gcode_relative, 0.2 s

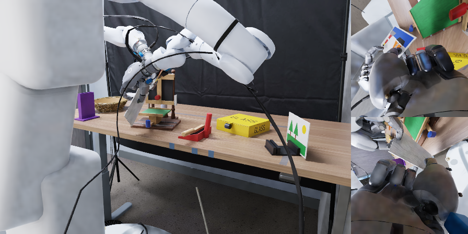R 264 36 160, 56 28 -78, 11 -96 -26, 27, tips -47 -147 235, -42 -180 234, -20 -146 137, 1 -147 132, 19 -153 122. L 346 45 191, -44 11 -89, 29 -92 -26, 0, tips -28 164 225, -28 171 226, -8 146 136, 12 148 131, 31 154 121. Camera -554 -615 336, 85 48 -23, 50 -87 1

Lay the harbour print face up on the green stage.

T1 G91 G1 X-6.3 Y-3.5 Z8.5 A0.0 B0.0 C0.0 S30.0
T2 G91 G1 X-0.5 Y-1.1 Z1.1 A-0.2 B0.1 C0.0 S0.0
